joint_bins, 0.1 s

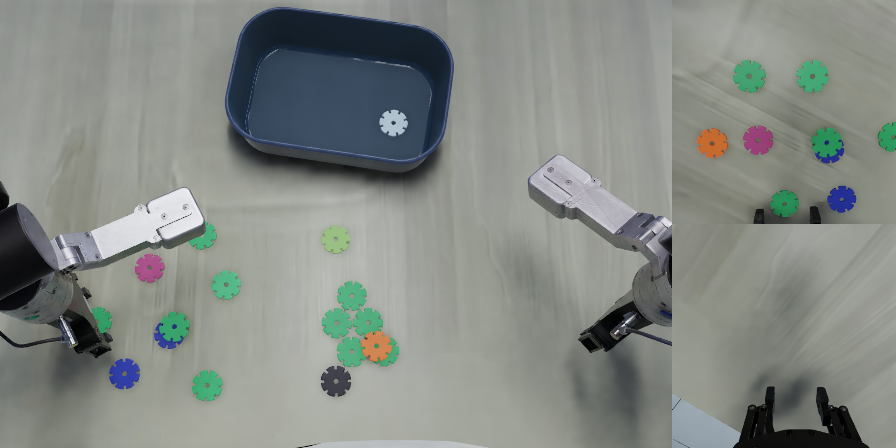R joints 107 72 -129 -124 112 64 -29, 274 -268 78, 0 0 -100, 64 -77 0, 42. L joints -103 62 134 -118 -72 58 -5, 288 266 38, 1 0 -100, -88 -48 -1, 47. Camera 149 2 858, 28 0 -96, -1 -100 -1

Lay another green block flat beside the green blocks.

128 128 128 128 128 128 128 157 128 128 128 128 128 128 128 167
